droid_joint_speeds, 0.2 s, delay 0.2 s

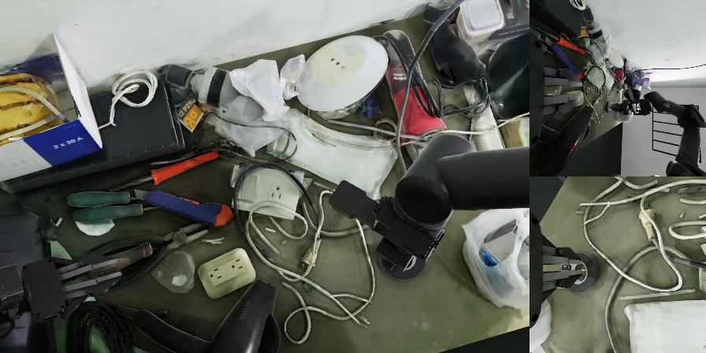R joints -120 -44 147 -119 -130 49 -29, 283 -252 52, -11 -9 -99, 65 -76 0, 11. L joints -37 86 -61 -110 59 -13 -53, 361 211 202, 9 -94 -33, -100 -9 0, 15. Camera 180 17 1199, 25 -7 -96, -26 -96 0

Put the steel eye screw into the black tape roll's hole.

[0.10, 0.03, 0.00, 0.04, 0.06, -0.06, 0.01, 0.97, 0.00, 0.00, 0.00, 0.00, 0.00, 0.00, 0.00, 0.85]
